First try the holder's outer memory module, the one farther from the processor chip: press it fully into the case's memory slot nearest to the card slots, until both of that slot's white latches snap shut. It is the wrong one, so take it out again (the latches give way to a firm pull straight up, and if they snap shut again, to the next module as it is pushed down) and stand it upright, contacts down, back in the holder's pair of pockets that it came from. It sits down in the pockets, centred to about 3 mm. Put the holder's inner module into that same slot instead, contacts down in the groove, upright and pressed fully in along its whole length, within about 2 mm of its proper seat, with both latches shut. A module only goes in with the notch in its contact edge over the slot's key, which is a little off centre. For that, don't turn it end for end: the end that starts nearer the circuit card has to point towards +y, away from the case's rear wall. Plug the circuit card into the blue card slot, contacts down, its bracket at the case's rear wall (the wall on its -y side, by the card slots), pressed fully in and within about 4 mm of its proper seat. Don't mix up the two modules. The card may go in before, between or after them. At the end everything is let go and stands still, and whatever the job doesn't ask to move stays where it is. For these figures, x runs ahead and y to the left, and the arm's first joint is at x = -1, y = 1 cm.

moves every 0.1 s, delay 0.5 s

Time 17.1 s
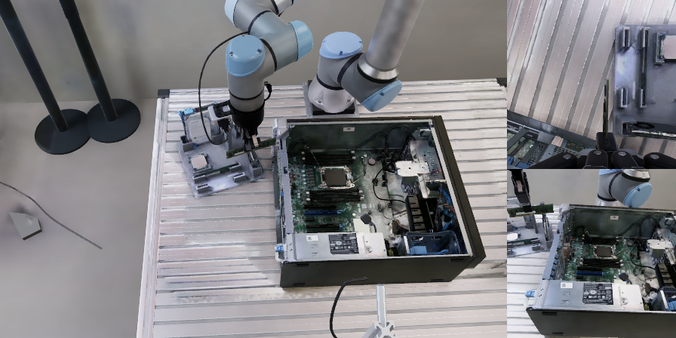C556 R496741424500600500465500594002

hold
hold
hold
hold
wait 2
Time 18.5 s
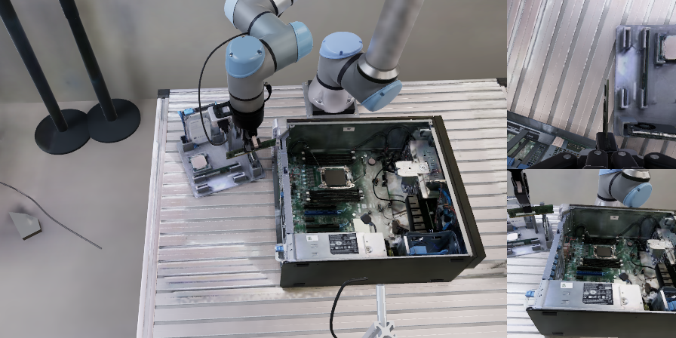C556 R497741423500600500466500594002

R608502482500517501498
R604502489500516500498
R594502495500515500498
R579502500500512500498
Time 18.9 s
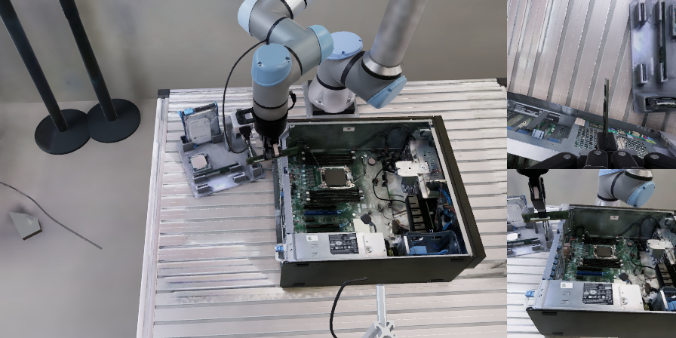C556 R515741417500600500475500597002

R560501502500509500497
R539501502500506500498
R523500502500504500497
R512500501
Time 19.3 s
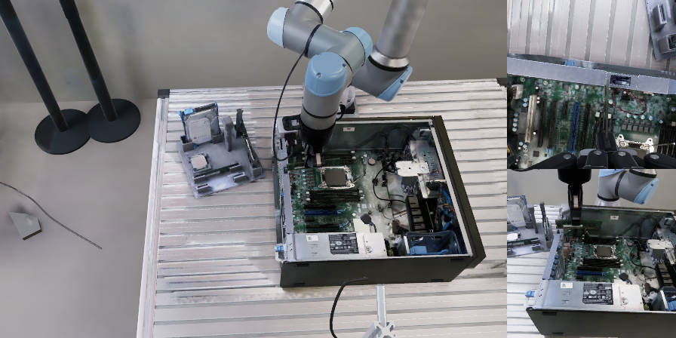C556 R540742412500600500488500599002

R506500501
R503500500
hold
hold
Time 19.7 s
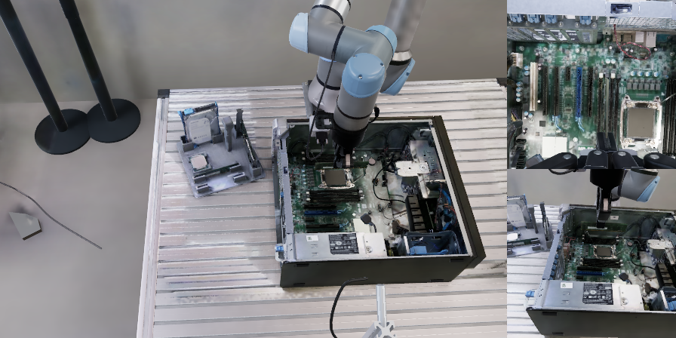C556 R553742413500600500496500600002

hold
hold
hold
hold
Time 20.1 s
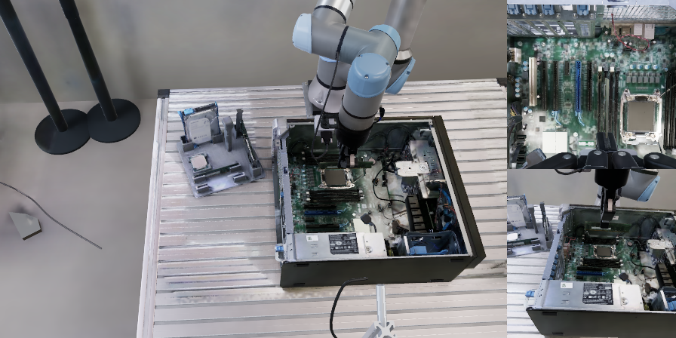C556 R555742413500600500497500600002

R499508498
R497531495
R496561493
R497590494
R499606499
R502606506
R503588509
R503561509
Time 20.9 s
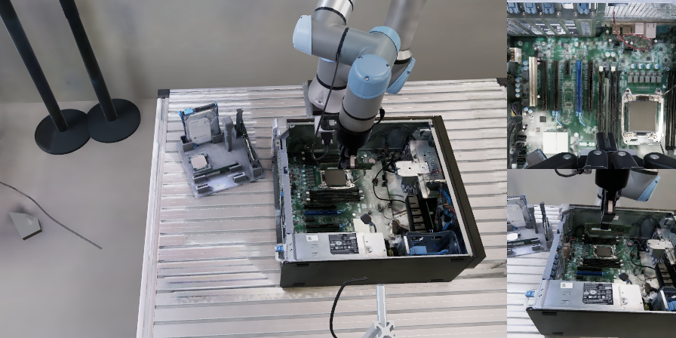C556 R555746412500600500497500600002

R502536507
R501519504
R501509503
R500505501
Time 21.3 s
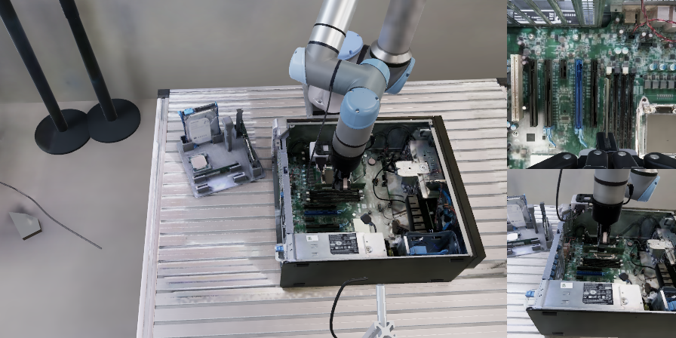C556 R554770412500600500497500600002

R500503501
hold
hold
hold
